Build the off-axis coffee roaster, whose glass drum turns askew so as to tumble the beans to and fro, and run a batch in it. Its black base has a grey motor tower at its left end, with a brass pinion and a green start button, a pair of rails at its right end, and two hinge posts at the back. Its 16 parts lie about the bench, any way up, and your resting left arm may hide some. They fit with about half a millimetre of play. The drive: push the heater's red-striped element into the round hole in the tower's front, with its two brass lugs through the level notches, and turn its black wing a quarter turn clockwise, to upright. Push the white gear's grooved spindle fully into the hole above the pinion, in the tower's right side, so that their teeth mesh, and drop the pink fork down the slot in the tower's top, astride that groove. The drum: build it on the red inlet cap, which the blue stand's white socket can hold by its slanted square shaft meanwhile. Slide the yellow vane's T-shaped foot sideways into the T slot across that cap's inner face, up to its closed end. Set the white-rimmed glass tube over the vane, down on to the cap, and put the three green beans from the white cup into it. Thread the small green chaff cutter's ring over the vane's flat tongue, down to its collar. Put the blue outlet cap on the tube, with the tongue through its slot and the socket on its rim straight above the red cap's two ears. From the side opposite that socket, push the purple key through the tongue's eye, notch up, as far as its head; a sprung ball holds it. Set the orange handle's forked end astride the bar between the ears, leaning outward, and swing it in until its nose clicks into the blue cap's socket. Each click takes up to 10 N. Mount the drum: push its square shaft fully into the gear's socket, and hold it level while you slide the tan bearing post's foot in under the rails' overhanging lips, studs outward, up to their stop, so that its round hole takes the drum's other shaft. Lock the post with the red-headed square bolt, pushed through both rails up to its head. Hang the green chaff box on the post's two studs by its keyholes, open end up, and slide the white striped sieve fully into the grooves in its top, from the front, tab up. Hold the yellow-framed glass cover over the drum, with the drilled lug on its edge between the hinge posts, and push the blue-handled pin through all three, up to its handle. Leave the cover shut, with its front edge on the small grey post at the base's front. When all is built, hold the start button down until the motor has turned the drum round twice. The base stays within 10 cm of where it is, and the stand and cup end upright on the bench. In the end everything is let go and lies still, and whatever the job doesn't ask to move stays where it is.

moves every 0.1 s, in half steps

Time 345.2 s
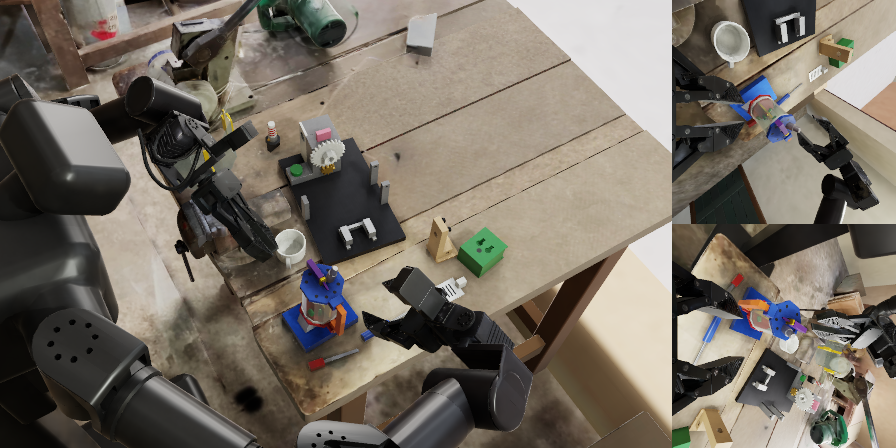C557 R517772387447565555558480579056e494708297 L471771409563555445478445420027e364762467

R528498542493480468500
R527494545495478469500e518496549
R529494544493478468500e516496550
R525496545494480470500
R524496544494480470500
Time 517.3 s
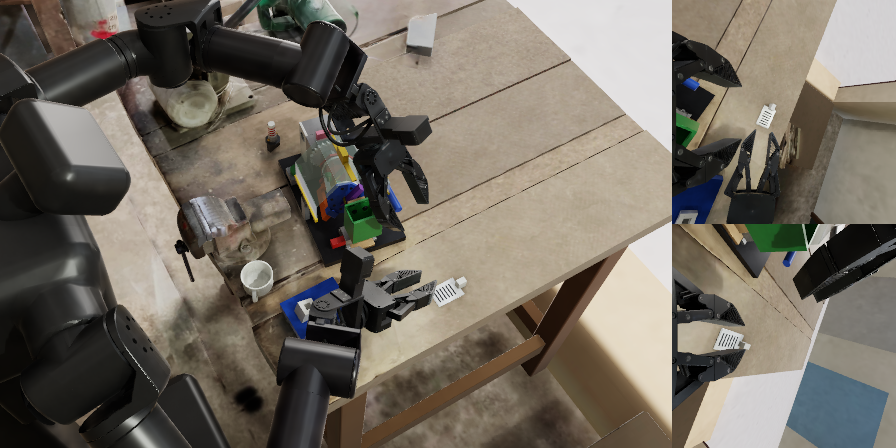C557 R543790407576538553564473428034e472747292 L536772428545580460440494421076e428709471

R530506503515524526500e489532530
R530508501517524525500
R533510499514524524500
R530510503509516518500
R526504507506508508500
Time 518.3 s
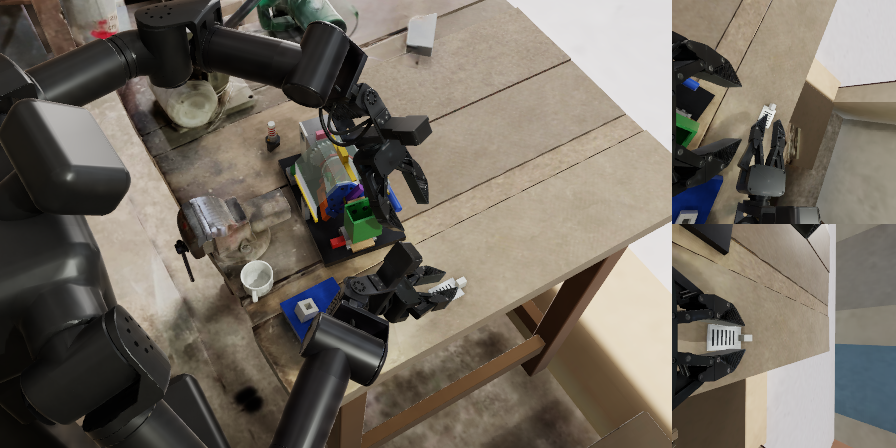C557 R553795408575551542550498414034e471754302 L536772428545580460440494421076e428709471

R514500506
R511498504
R505496502
R503496501
R503496501
R503496501
R503496501
hold
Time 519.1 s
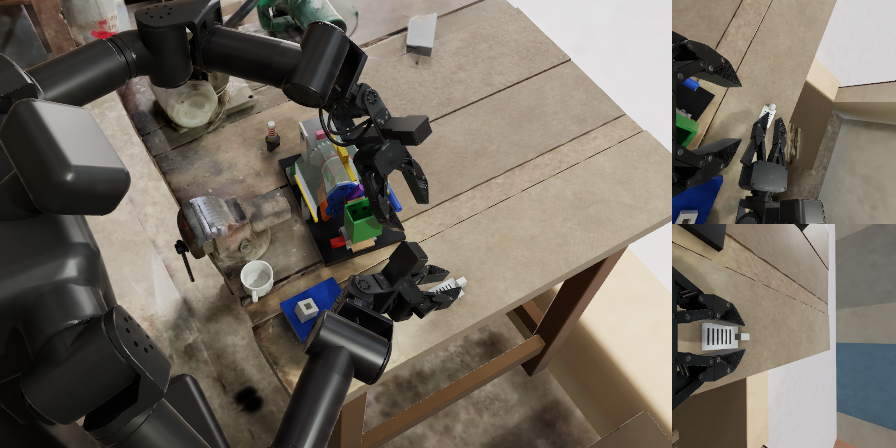C557 R555795409575551542549499413034e472754304 L536772428545580460440494421076e428709471

hold
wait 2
R511508508503502501500
R520514512
R517512512
R513510509
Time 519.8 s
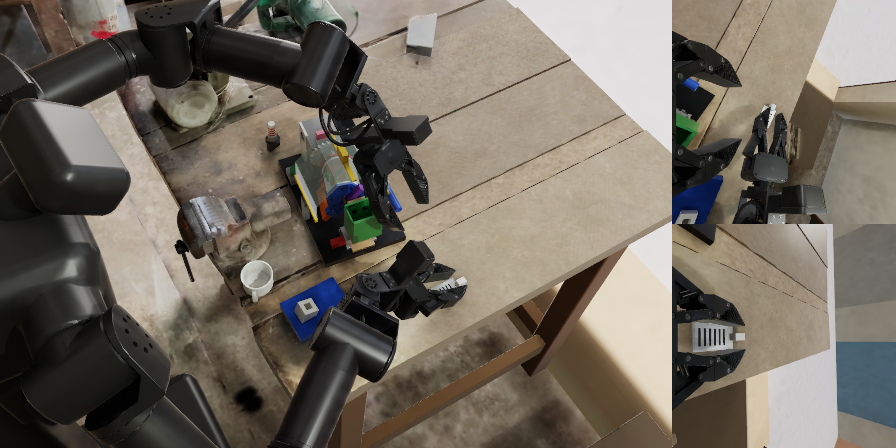C557 R558797411575551542549500413034e472755306 L536772428545580460440494421076e428709471

R512510510
R513512507
R508510507
R507508505
R508508507
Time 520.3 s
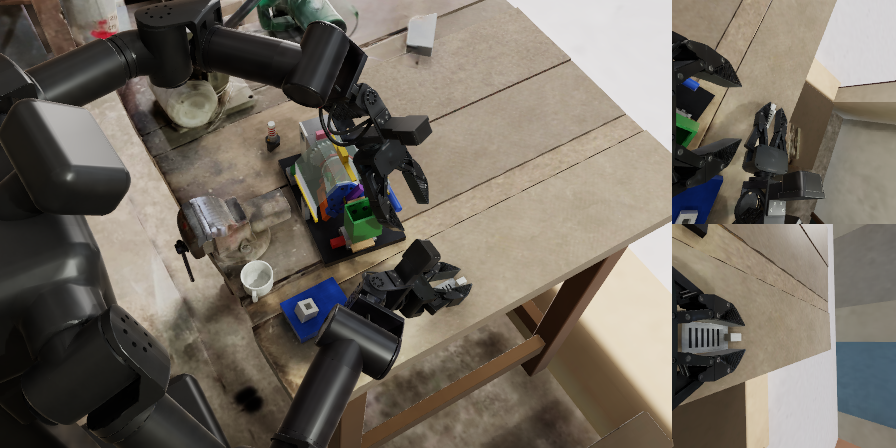C557 R561799412575551542549500413034e473755309 L536772428545580460440494421076e428709471

R510508506
R504506504500500500466
R501502502500500500466
R498502501500500500476
R498502501499500498489
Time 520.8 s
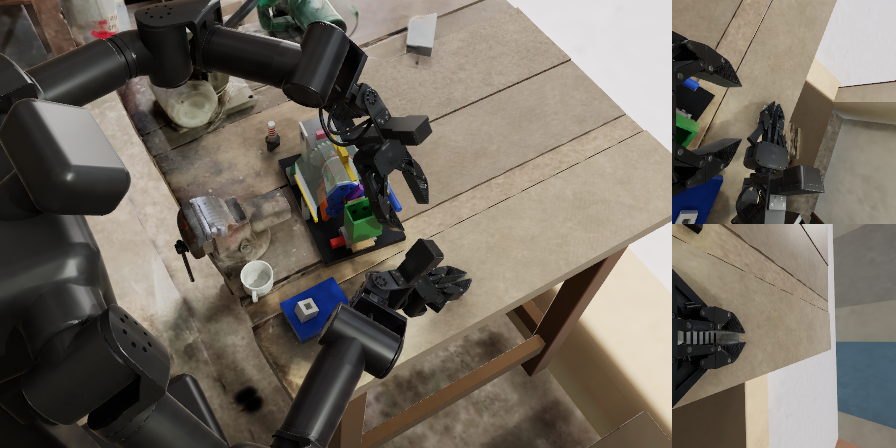C557 R562799413575551542549500413012e474755311 L536772428545580460440494421076e428709471

R498502501499500498489
R498504501498500501489
R499504498
hold
hold
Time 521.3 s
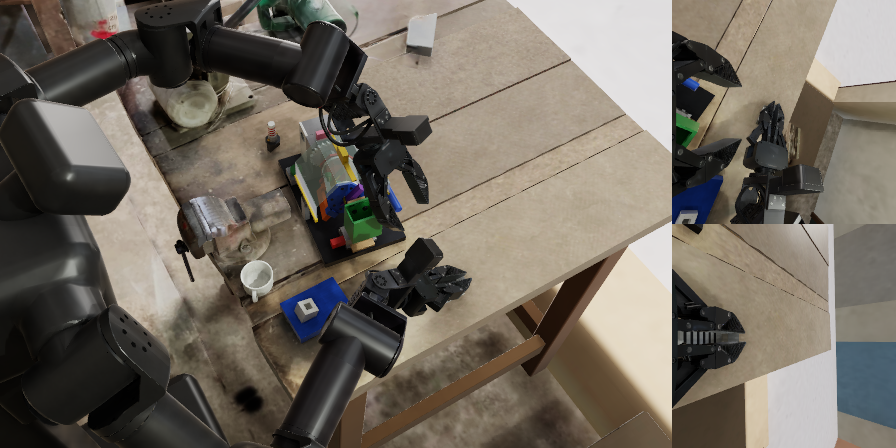C557 R562800413575551542549500413012e474755310 L536772428545580460440494421076e428709471

hold
R499486498
R499468498
R491448500502490499490
R483440497501480497490
R474460493501470497490
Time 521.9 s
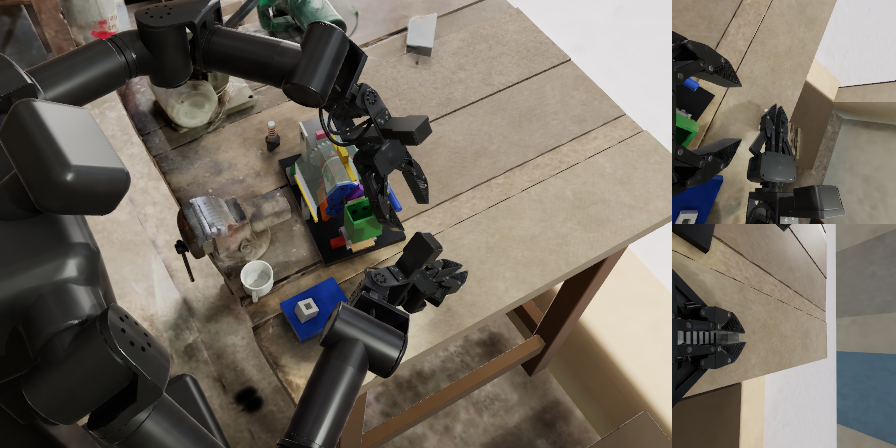C557 R558791413570551550558500418012e476751305 L536772428545580460440494421076e428709471

R465478493501462497490
R462496488499462498490
R461502489499462498490
R458504488500462500490
R458504488498462501490
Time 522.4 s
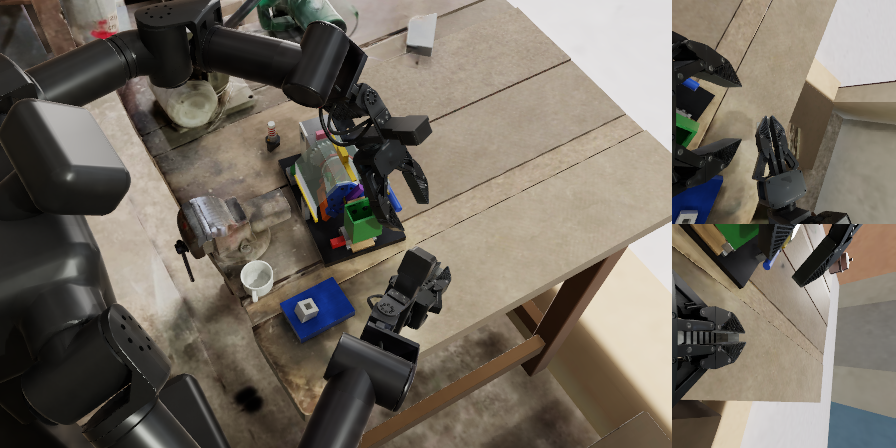C557 R548789412548550572583501444012e477742292 L536772428545580460440494421076e428709471

R459504489497462499490
R461500490499462498490
R463500489499462498490
R465500489499462498490
R463502489500462500490
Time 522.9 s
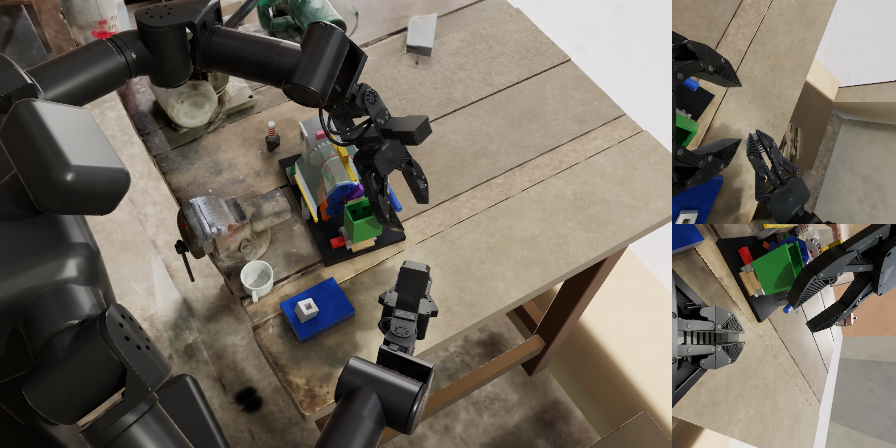C557 R536789411519550585598500478012e478736286 L536772428545580460440494421076e428709471

R465504489500464500490e502498499
R482504491499480498490
R495510498500492500490
R491520500500492500490
R491524500500492500490
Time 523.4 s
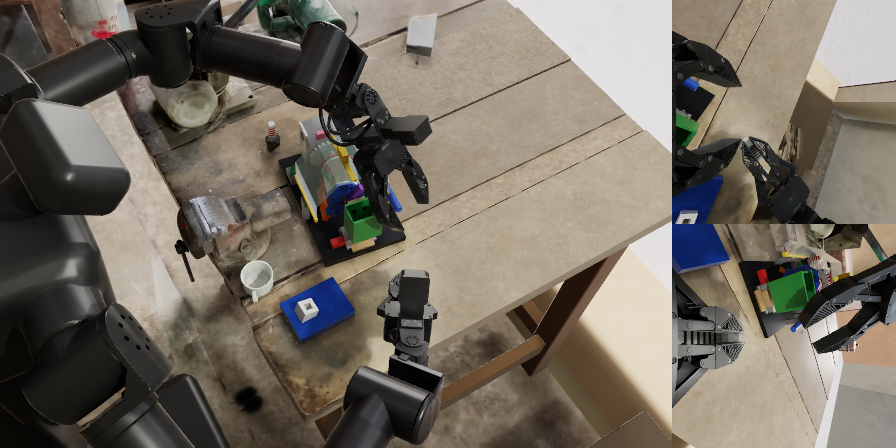C557 R532791409506550586600500493012e478736287 L536772428545580460440494421076e428709471

R491520500500494500490
R493516499500496500490
R493516499500494500490
R491518500501494502490
R491518500501496502490
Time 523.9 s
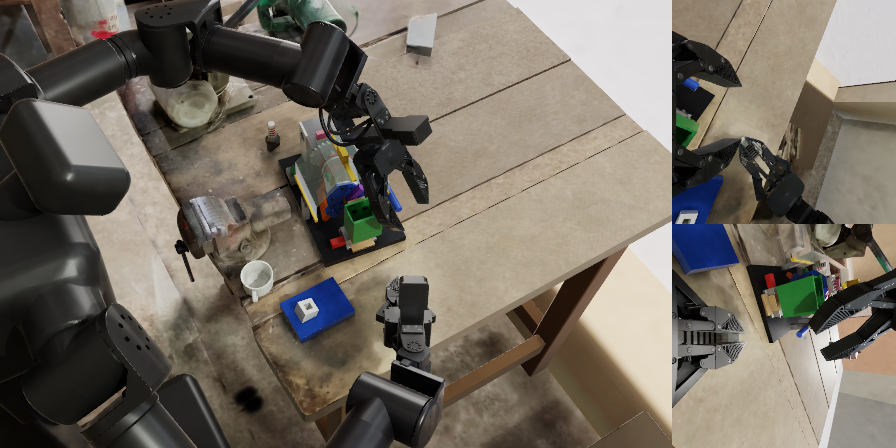C557 R531795409502550587600500498012e478738288 L536772428545580460440494421076e428709471

R496512500
R496508500
R496504500
R496502500
R496502500
R496502500
R497504499
R497504499
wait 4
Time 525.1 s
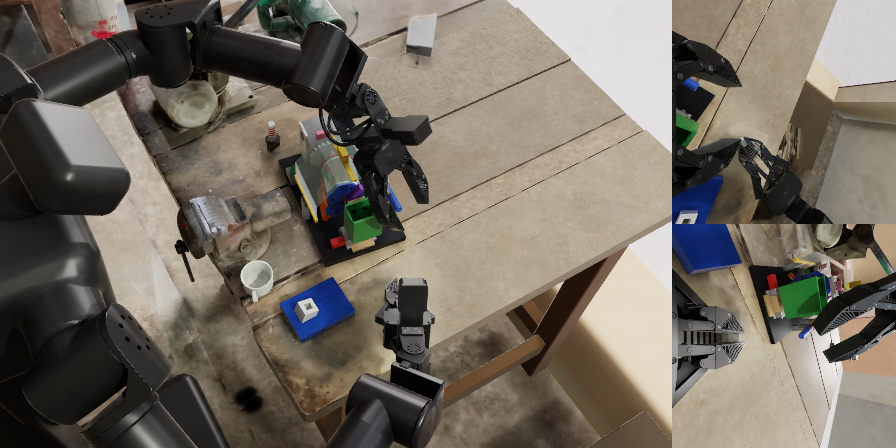C557 R530796409501550587600500499012e478739289 L536772428545580460440494421076e428709471

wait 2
R500506500498498501490
R500512500
R501510502
R500510500499500498490
R502512499
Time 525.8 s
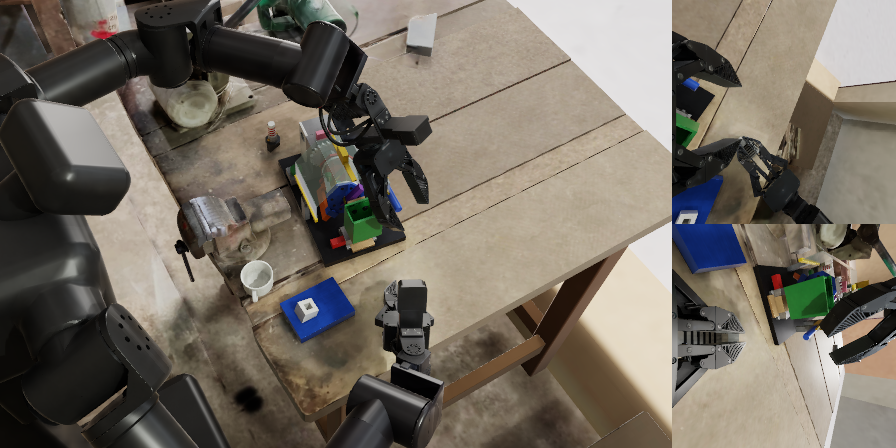C557 R530799409500551586600500500012e478739290 L536772428545580460440494421076e428709471

R502508499
hold
hold
hold
R498500501498500501514
R498500501498500501513
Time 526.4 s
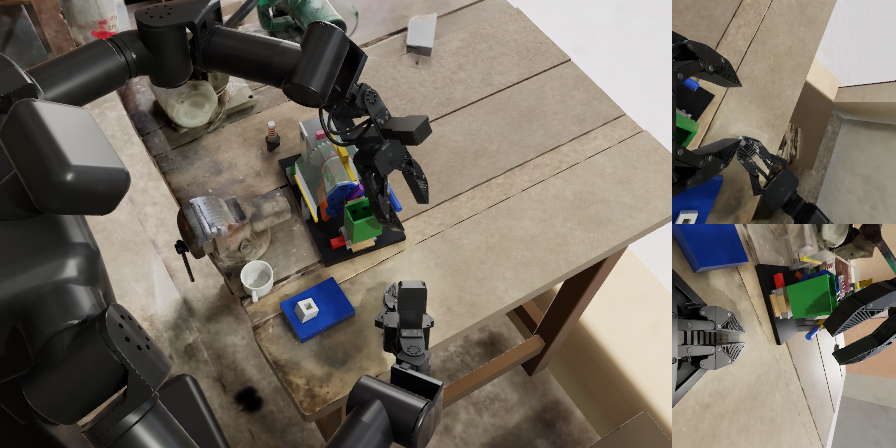C557 R530800409500551586600500500017e478740290 L536772428545580460440494421076e428709471

R500498500500500500511
R503496501500500500505
hold
hold
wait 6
R499494489 L481484516503500501500
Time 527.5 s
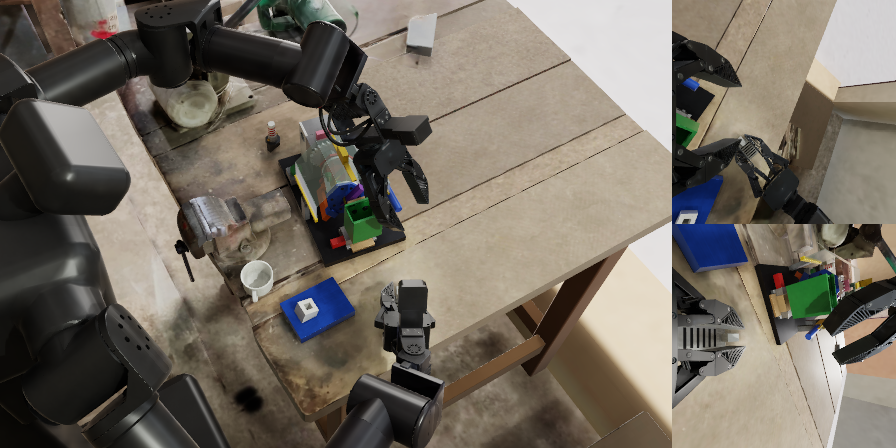C557 R530799408500552586600501500025e478739290 L535772428545580460439494421076e428709472

R499488480 L463468534
R501488475 L459456548503500501500
R501482475495500498500 L458456550504500503500
R500480473488500499500 L458454546
R503474476486500498500 L458454546503500501500
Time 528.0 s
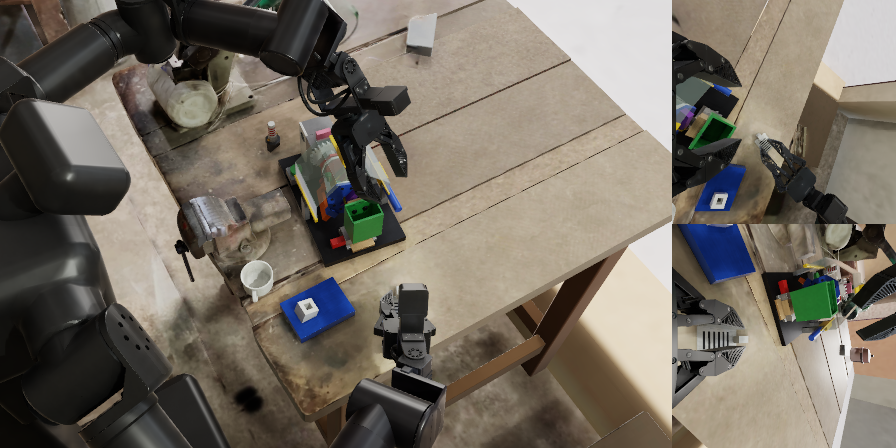C557 R529797402499557582600501500025e478734285 L524763438543582461439494421076e420703481

R505476488481500498500 L456456547504500503500
R505480502477500498500 L457456544
R503480510479498497500 L461458542503500501500
R501484511489498496500 L475474531
R500486513481498498509 L491488513
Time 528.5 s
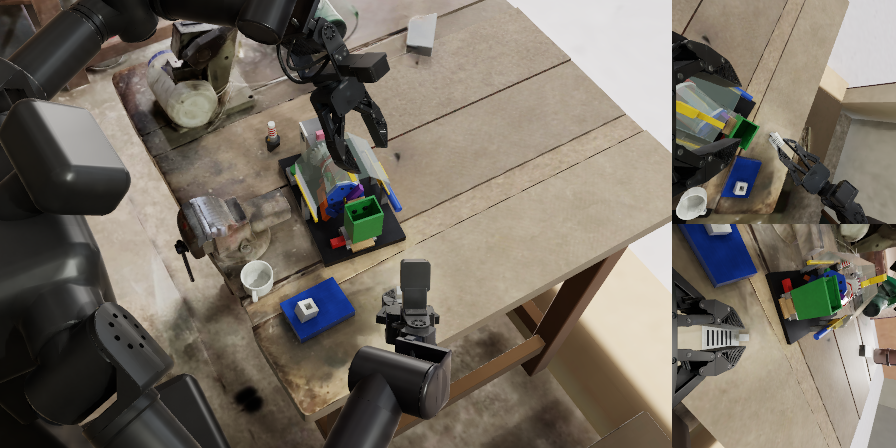C557 R530794401500571570600501500026e483730289 L516754447541583463439495421076e412698487

R500492509466500499509
R501474524467498497507
R503474523467498497500
R500478522465498497500
R503478523463498498500
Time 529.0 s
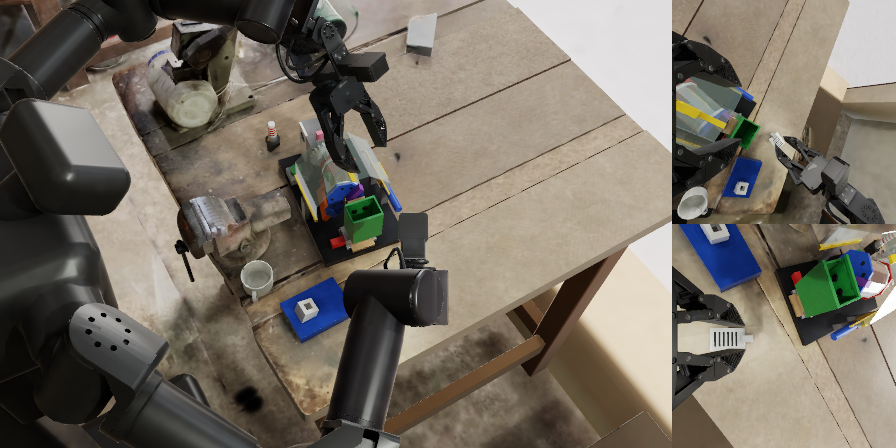C557 R530793402499589545600501499034e492727304 L515754447541583463439495421076e412698487

R504478521463498498500
R505478520464498496500
R505482518464498496500
R504484516462498497500
R506494512471498497500
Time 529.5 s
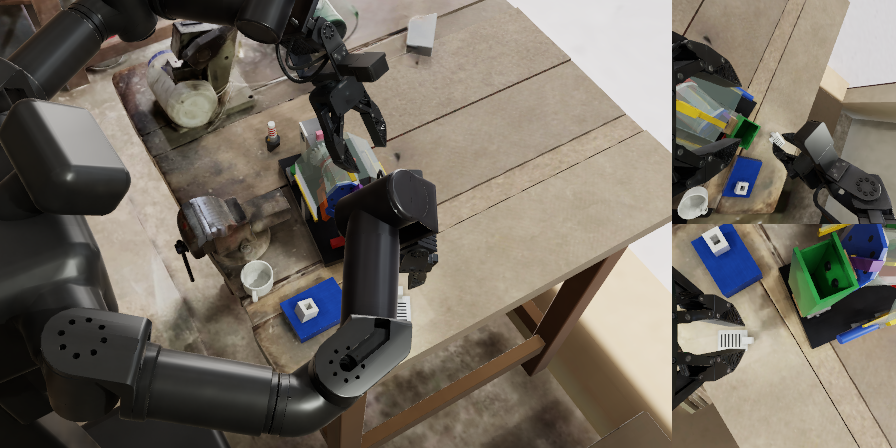C557 R529790405499599513600501500034e499715330 L515754447541583463439495421076e412698487

R509504509485500496500
R507512501488500499500
R503514501488500499500e497482533
R502512504490500498500
R504508504492500497500
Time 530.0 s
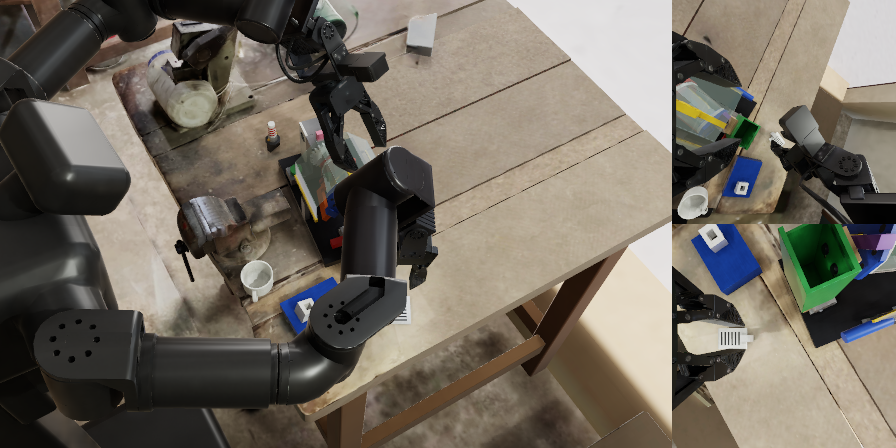C557 R530792406500600501600500500034e499710341 L515754447541583463439495421076e412698487

R502504504
hold
hold
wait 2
R503512501
R503524501
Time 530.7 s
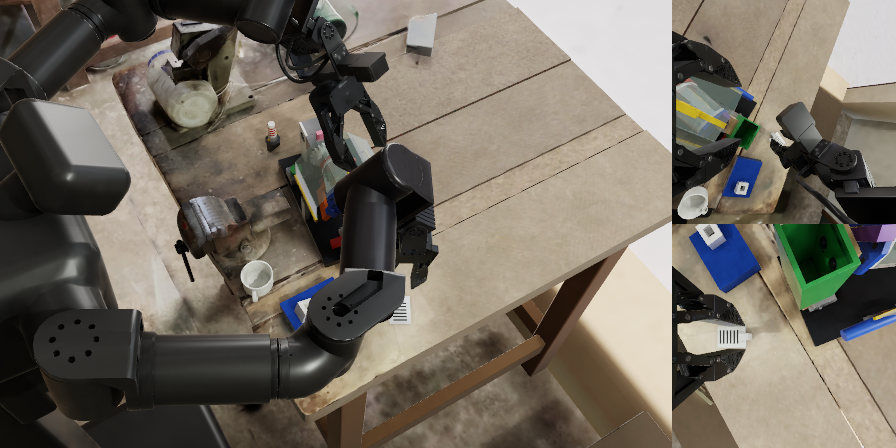C557 R531793407501600499600499500034e498710343 L515754447541583463439495421076e412698487

R497528499
R497524499
R499514503
R499512503
R499514503
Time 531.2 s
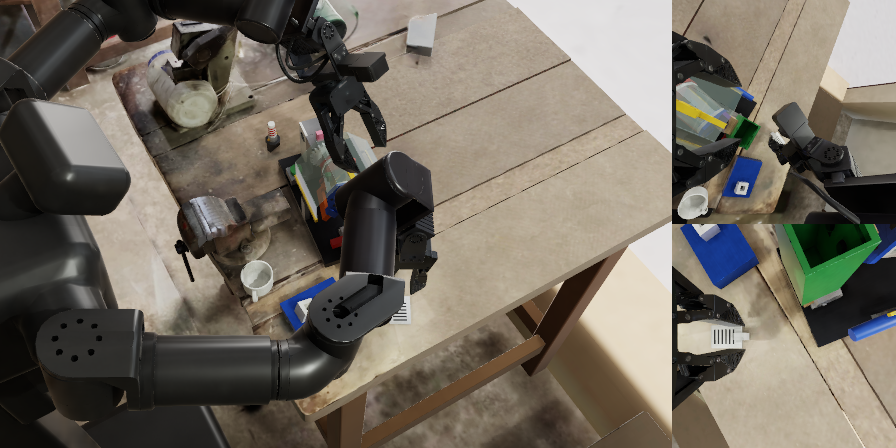C557 R531797406501600499600499500034e498712343 L515754447541583463439495421076e412698487

R496518502e502496499
R496518502e502494499
R504506500
R503502501502500499466
R501500502503500501466
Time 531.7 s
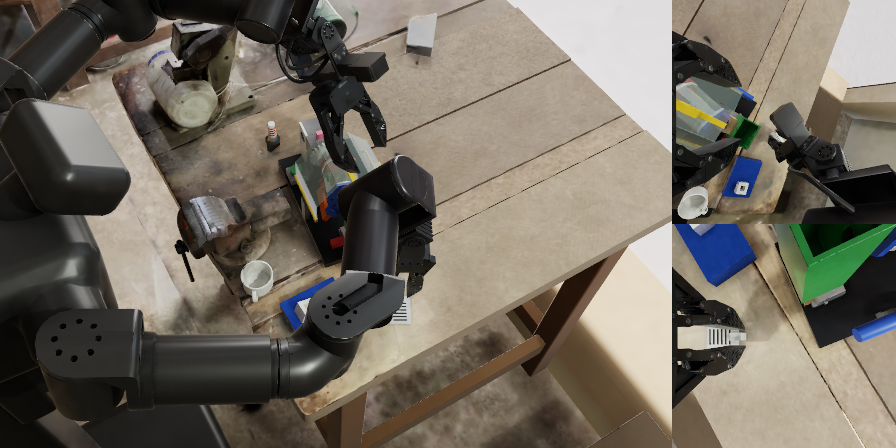C557 R531800407501600500600499500018e498712343 L515754447541583463439495421076e412698487

R498500501501500502476
R496502502500500500489
R498502501500500500489
R498502501500500500489
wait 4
R498488501 L474490511
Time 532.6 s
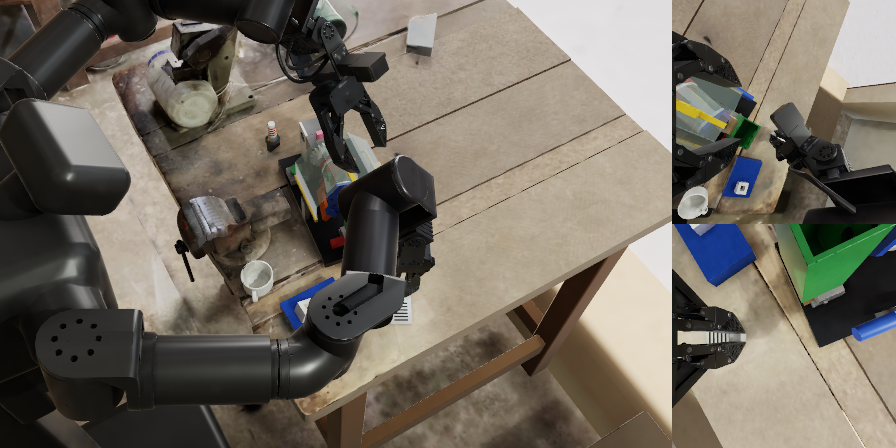C557 R530800406501600500600499500012e498712343 L514754447541583463439495421076e411698487

R498476501 L448478522502498499500
R501470502 L452474529
R498458501502494499490 L451474527
R492444502500488500490 L444474526
R496446502500490500490e505446493 L450476525501498497500
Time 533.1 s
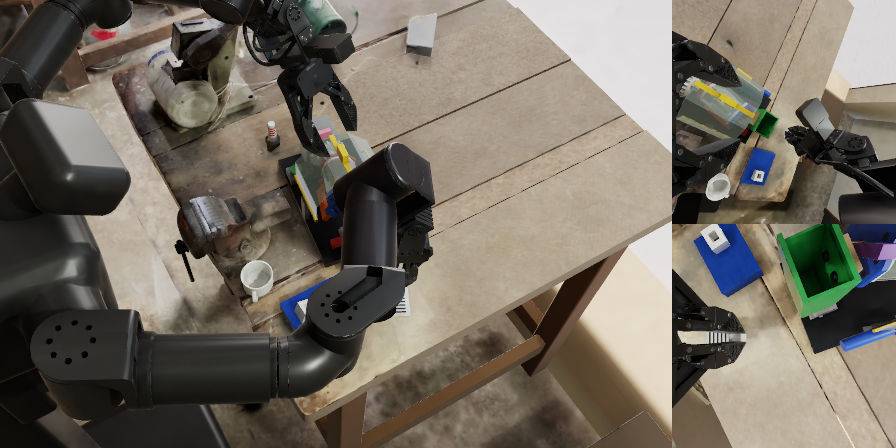C557 R528791407499600500600501505012e499706341 L501749453542583464439496421076e399696494

R492446506501482497490 L450474525
R491440505500474496490 L442474527
R488446506501474497490 L449474528
R485444505501472497490 L475486517
R479436506501466497490 L494494505
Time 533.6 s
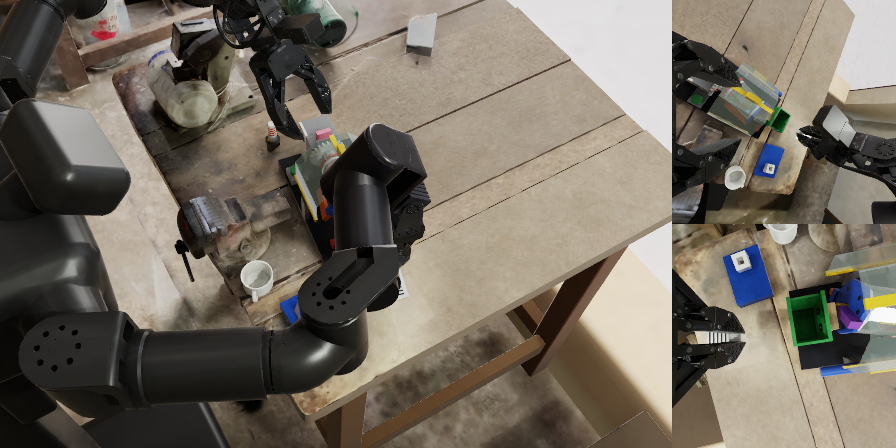C557 R523778409499600500596500527012e500693338 L490744458543583464440497420076e389695497

R475428508501460497490 L499498498
R475430508501460497490
R475430508501462497490
R475430508501462497490
R475430508501462497490 Le494488501
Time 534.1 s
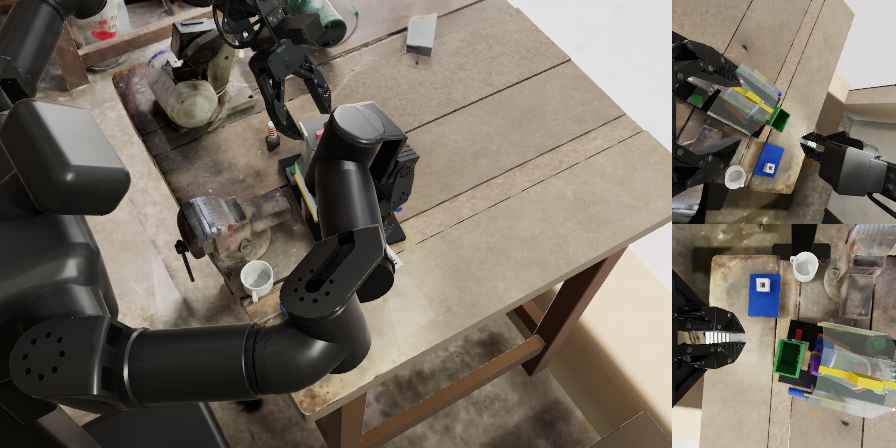C557 R515761412500600501580500560012e498680334 L490744457542583464440496420076e389695497

R475432508501464497490 Le494486501
R473436509501464497490 L502498504
R473440509501462497490
R473458509499462498490
R473474509500462500490
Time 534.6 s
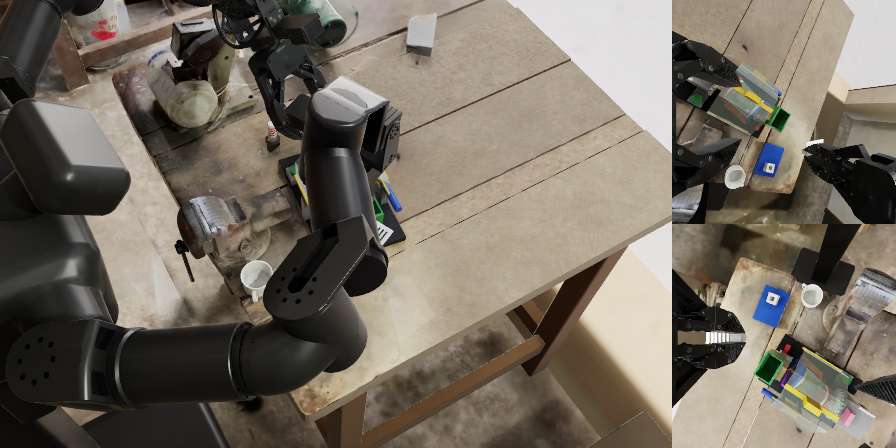C557 R507748415500600501555499584012e496673331 L490744458543583464440497420076e388693497

R471496508502462499490
R471510508502462499490
R469524509500462500490
R468532507500462500490
R468538507498462501490
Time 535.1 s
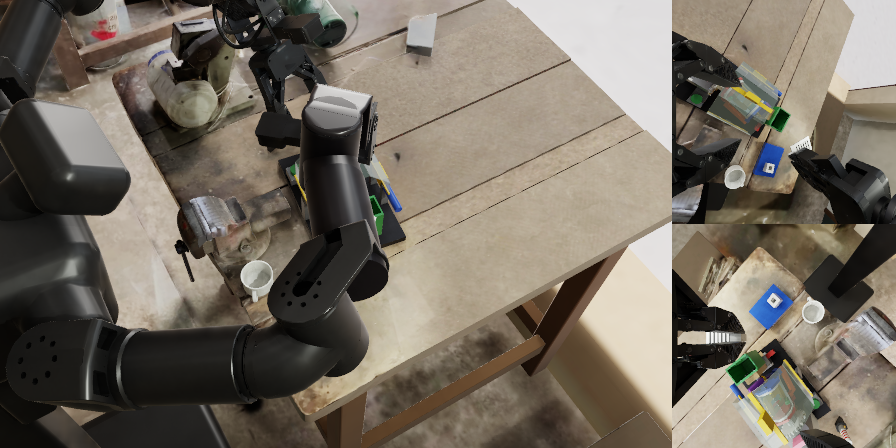C557 R501751417501600503526497597012e497675330 L490744458543583464440497420076e388693497

R468538507498462501490
R468536507500462500490 Le494490501
R468536507500464500490 Le494490501
R468536507498464501490e507530514 L500500504
R471536508498464501490e506530517 L500500504
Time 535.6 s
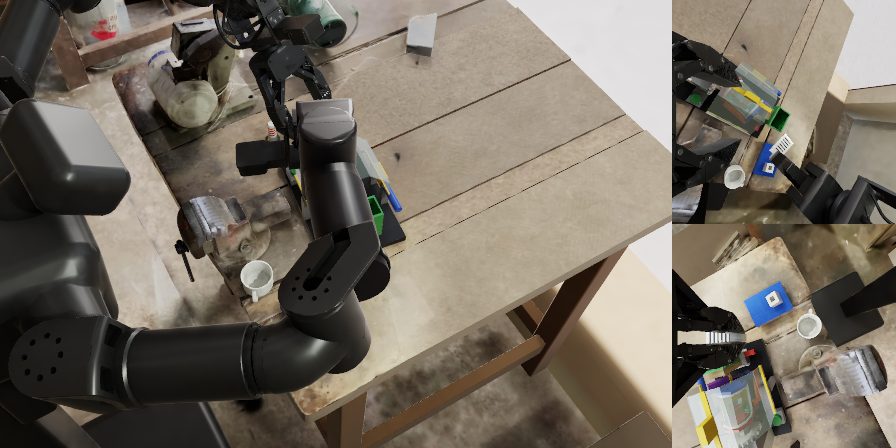C557 R493760419501600502491498600012e498680334 L491744457543583464440497420076e388692497

R479522506501478502490
R483516506500480500490
R485518505500478500490
R483520506500480500490
R490516503500486500490
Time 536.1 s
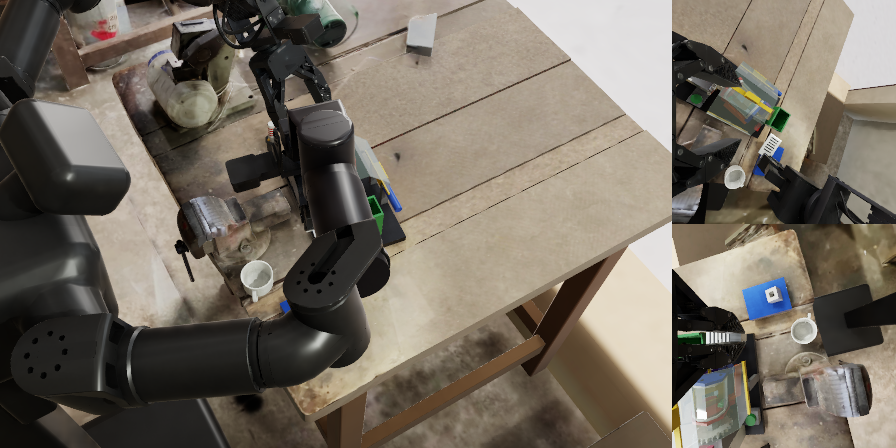C557 R488765421500600503471497596012e499684337 L490744457543583464440497420076e388692497

R500510504500490500490
R510508506500492500490
R511508508500494500490
R511508508498494501490
R511508508498492501490
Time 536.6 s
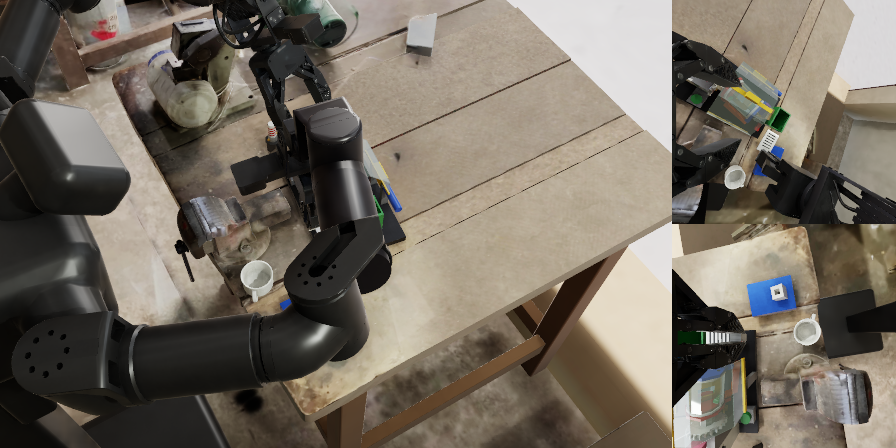C557 R489767424499600503463497593012e498685340 L490744458543583464440497420076e388692497

R509506504
R504504500
hold
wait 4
R503500501
R504500500498502496490
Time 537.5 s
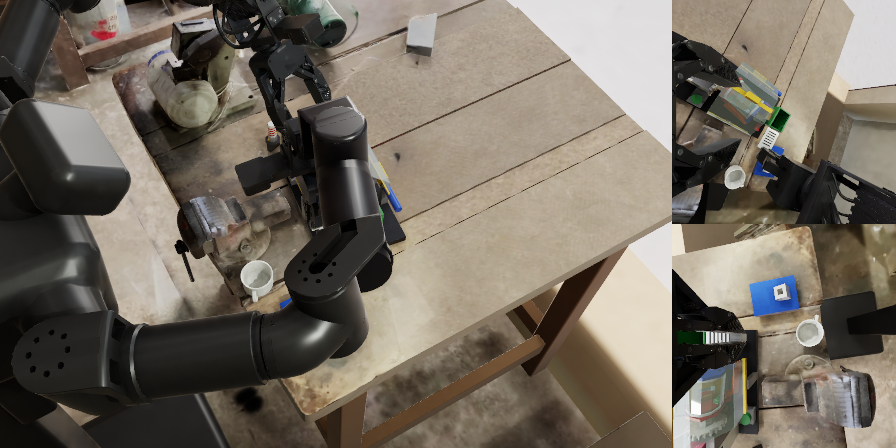C557 R491768424499600502462498593012e498686341 L490744458543583464440497420076e388692497

R505500502
R504498503
R505498502
R504498500
hold
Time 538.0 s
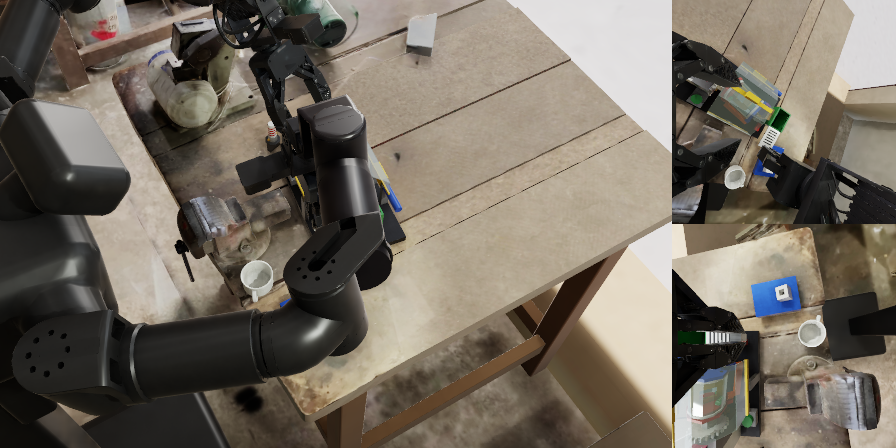C557 R491768424500600501462499593012e498686342 L490744458543583464440497420076e388692497

R503500501
R504498503
R502498504
R501498502
R502498499
R503498501
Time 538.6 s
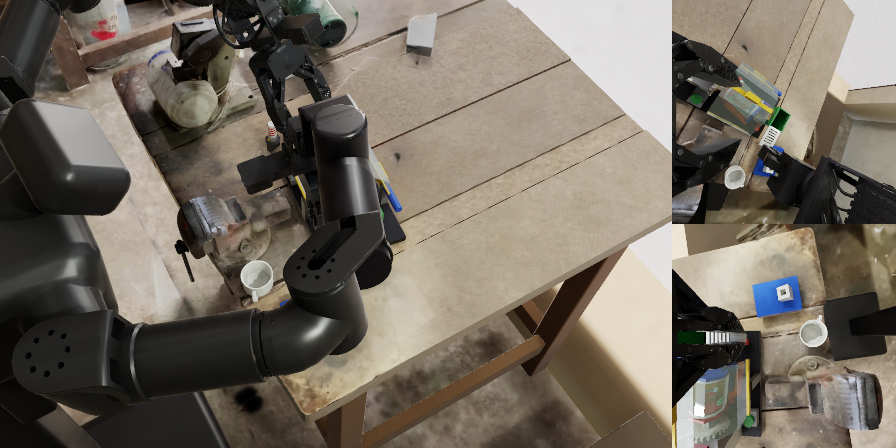C557 R492768425501600501462499593012e498686342 L490744458543583464440497420076e388692497

R505500502
hold
hold
hold
hold
R504498503
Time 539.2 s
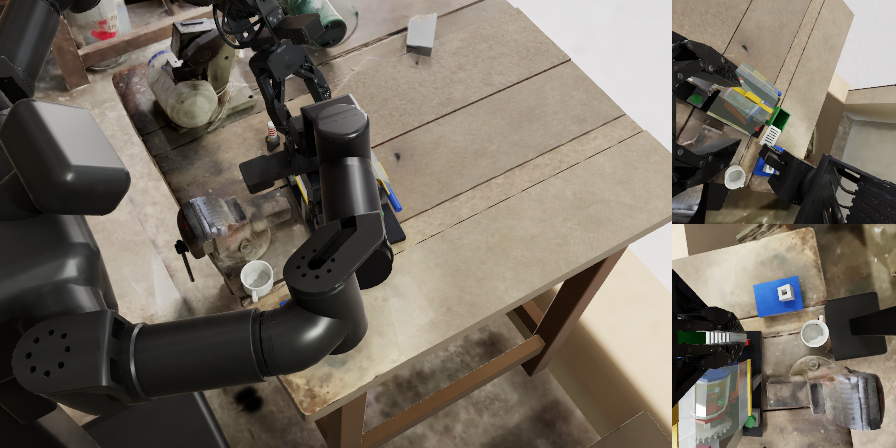C557 R493768425501600501462499593012e498686342 L490744458543583464440497420076e388692497

R509498504
R514500506
R520500508
R526500512
R530498511500498500490
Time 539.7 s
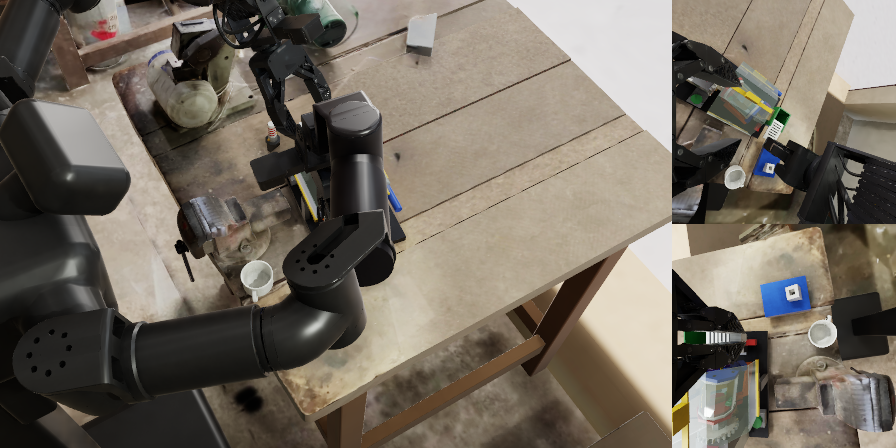C557 R497768426500600501462499593012e498687344 L490744458543583464440497420076e388692497

R520498508
R518498509
R518498509
R518498509
R512498505
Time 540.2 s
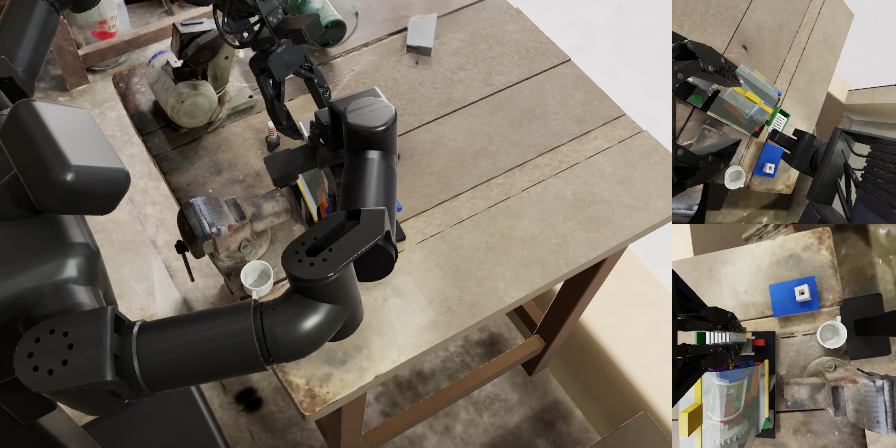C557 R502768428500600501461499592012e497688347 L490744458543583464440497420076e388692497

R509498504
R512498505
R513498507
R512498505e498514510
R512498505e500516509
